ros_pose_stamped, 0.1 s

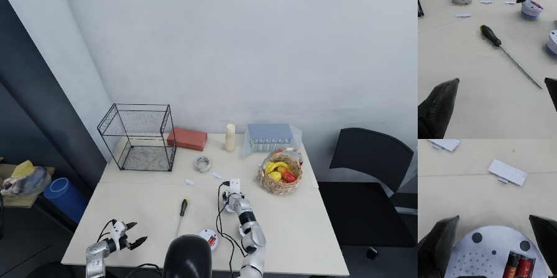R 457 -137 43, 67 2 -74, -3 -100 -6, 69. L 241 256 119, 63 -67 -39, -68 -72 13, 82. Camera -83 -61 1000, 69 4 -72, 3 -100 -3
right_pose: {position: {x: 0.4568, y: -0.1367, z: 0.0425}, orientation: {x: -0.934, y: 0.026, z: -0.357, w: 0.020}}
right_gripper: {position: 0.0686}
left_pose: {position: {x: 0.2405, y: 0.2557, z: 0.1187}, orientation: {x: 0.787, y: -0.275, z: 0.490, w: 0.254}}
left_gripper: {position: 0.0818}

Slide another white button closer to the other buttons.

right_pose: {position: {x: 0.4432, y: -0.1342, z: 0.0418}, orientation: {x: -0.935, y: 0.039, z: -0.353, w: 0.022}}
right_gripper: {position: 0.0674}
left_pose: {position: {x: 0.2405, y: 0.2556, z: 0.1188}, orientation: {x: 0.787, y: -0.275, z: 0.490, w: 0.254}}
